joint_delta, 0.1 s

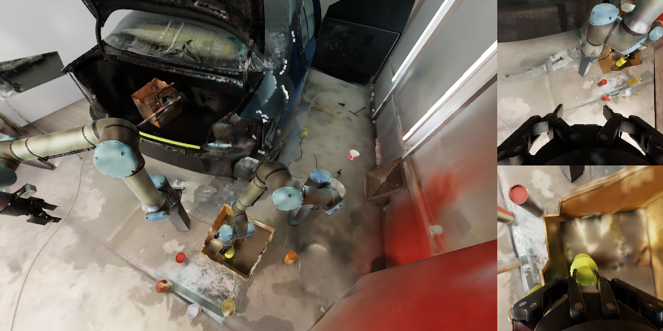R joints -168 -36 101 -156 -90 -126, -261 91 253, 0 0 -100, 75 -66 0, 37. L joints 193 -92 98 -78 -95 -30, -195 829 727, 15 -29 -95, -72 -69 10, 87. Camera -578 33 1508, 63 -8 -77, -7 -100 4

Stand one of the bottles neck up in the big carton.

R500500500500500500540
